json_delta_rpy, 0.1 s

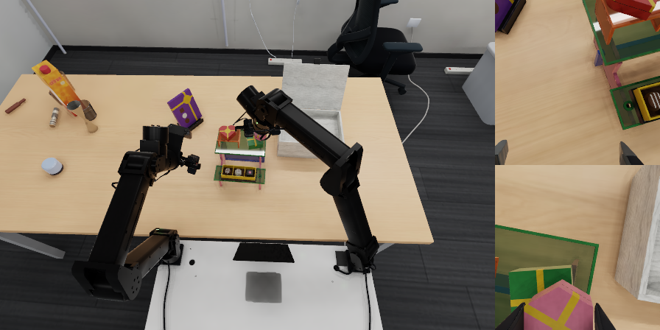R 390 20 166, 43 5 -90, 13 -99 0, 42. L 263 259 192, 61 -20 -76, -32 -95 -1, 70. Camera -189 31 905, 51 3 -86, 4 -100 -2

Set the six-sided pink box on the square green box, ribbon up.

{"right": {"position": {"x": -0.1, "y": 3.1, "z": 0.2}, "rotation": {"roll": -0.1, "pitch": -0.1, "yaw": 0.9}, "grip": 0.41}, "left": {"grip": 0.81}}
